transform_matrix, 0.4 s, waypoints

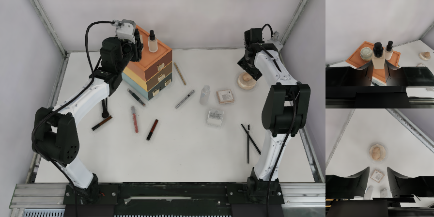R 485 -351 142, 45 -43 -78, -78 -62 -11, 57. L 506 127 295, 94 -33 -11, -33 -94 0, 32. Camera -173 7 949, 51 3 -86, 0 -100 -3
right matrix: 0.439 -0.776 0.453 0.485 -0.658 -0.621 -0.426 -0.351 0.612 -0.112 -0.783 0.142; gripper: 0.057
left matrix: 0.100 -0.331 0.938 0.506 -0.036 -0.944 -0.329 0.127 0.994 -0.001 -0.107 0.295; gripper: 0.032

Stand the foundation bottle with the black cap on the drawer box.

right matrix: 0.438 -0.779 0.448 0.485 -0.658 -0.617 -0.431 -0.351 0.612 -0.106 -0.783 0.142; gripper: 0.058
left matrix: 0.073 -0.340 0.938 0.515 -0.033 -0.940 -0.339 0.125 0.997 -0.006 -0.080 0.256; gripper: 0.018
